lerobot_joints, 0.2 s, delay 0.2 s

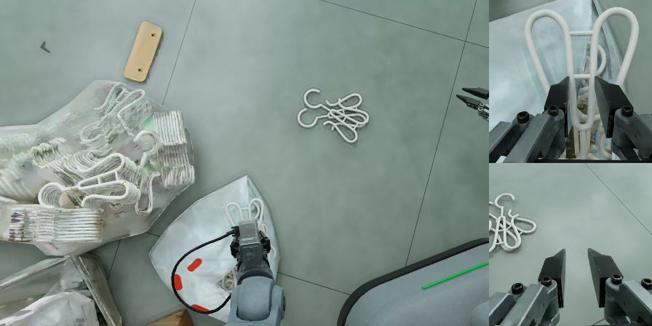R joints -82 42 8 105 35 -16 0, 410 -211 189, 68 35 -64, 45 -89 -1, 22. L joints 28 -11 67 -99 -81 6 -15, 306 396 109, 39 -9 -92, -23 -97 0, 22. Camera 394 368 1111, 6 -3 -100, -38 -93 0
{"right_j1.pos": -81.6, "right_j2.pos": 41.9, "right_j3.pos": 8.2, "right_j4.pos": 105.3, "right_j5.pos": 34.6, "right_j6.pos": -16.3, "right_j7.pos": 0.2, "right_grip.pos": 21, "left_j1.pos": 28.0, "left_j2.pos": -10.9, "left_j3.pos": 67.5, "left_j4.pos": -99.5, "left_j5.pos": -81.2, "left_j6.pos": 5.8, "left_j7.pos": -14.7, "left_grip.pos": 21}

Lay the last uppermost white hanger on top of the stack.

{"right_j1.pos": -81.6, "right_j2.pos": 41.9, "right_j3.pos": 8.2, "right_j4.pos": 105.3, "right_j5.pos": 34.6, "right_j6.pos": -16.3, "right_j7.pos": 0.2, "right_grip.pos": 22, "left_j1.pos": 20.6, "left_j2.pos": -20.9, "left_j3.pos": 67.0, "left_j4.pos": -95.8, "left_j5.pos": -64.0, "left_j6.pos": 17.6, "left_j7.pos": -4.2, "left_grip.pos": 11}
